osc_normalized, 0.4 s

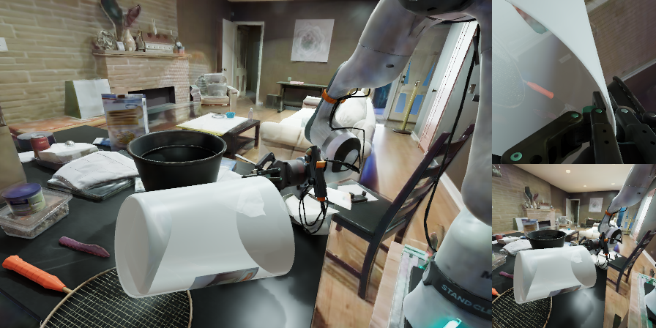R 469 53 231, 49 87 4, 44 -29 85, 7. Camera 159 505 522, 52 -74 -41, -80 -59 6

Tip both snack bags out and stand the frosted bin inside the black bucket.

[-0.002, -0.039, -0.020, 0.054, 0.003, 0.013, 0.99]
